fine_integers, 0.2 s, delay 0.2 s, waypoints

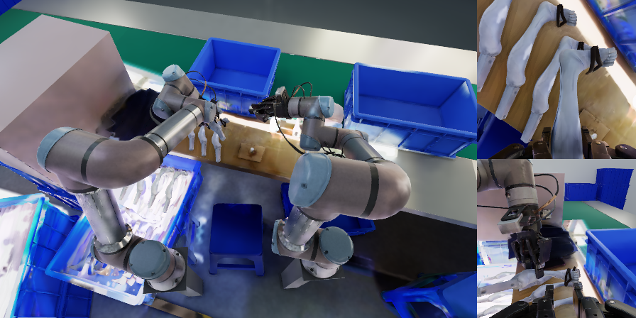R 553 -85 290, 44 78 -44, 88 -48 3, 24. L 584 100 176, -3 -39 -92, 39 -85 34, 36. Camera -180 22 1066, 53 -3 -85, -7 -100 -1
55264,-8472,29013,-19686,-11862,-12520,2407,58355,10009,17592,27010,5395,-1578,3636

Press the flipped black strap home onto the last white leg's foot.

54797,-9522,29430,-19686,-11851,-12512,2439,58073,8015,15374,27681,3897,104,1996
